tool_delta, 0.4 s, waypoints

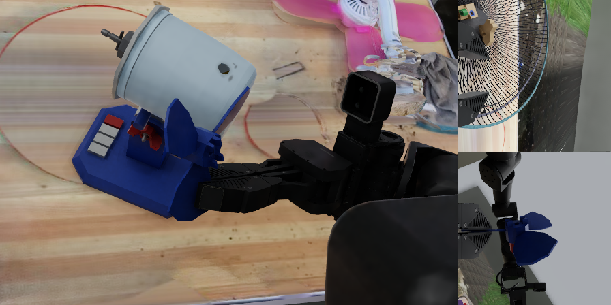R 97 568 299, -87 -30 -39, -50 49 72, 3. L -293 664 487, 4 45 89, 99 -11 1, 46. Camera 850, 18 84 51, 98 -21 0

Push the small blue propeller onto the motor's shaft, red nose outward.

R501500499499501501497 L506607438446525538501
